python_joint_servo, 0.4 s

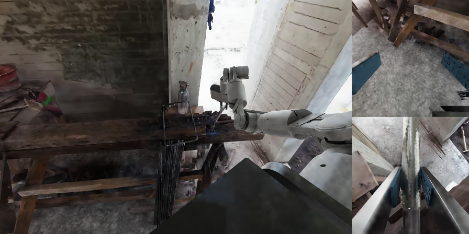R joints -48 64 124 -56 -17 79 23, 550 -781 33, 18 -42 -89, -92 -39 0, 25. L joints -79 -89 104 -98 20 43 -22, 506 430 -125, 73 3 -68, 1 -100 -4, 94. Torso joints 337. Base. Head -36 40. Camera 46 -32 662, 62 -45 -64, -59 -81 0
right.servo_j([-0.830, 1.114, 2.166, -0.980, -0.296, 1.387, 0.406])
right.gripper.move(0.025)
left.servo_j([-1.385, -1.558, 1.819, -1.710, 0.346, 0.757, -0.380])
left.gripper.move(0.094)
torso.move(0.337)
base.move(0.000, 0.000, 0.000)
head.move(-0.628, 0.697)

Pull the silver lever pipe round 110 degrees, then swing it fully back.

right.servo_j([-0.852, 1.116, 2.187, -1.025, -0.335, 1.432, 0.486])
right.gripper.move(0.000)
base.move(0.000, 0.000, 0.001)
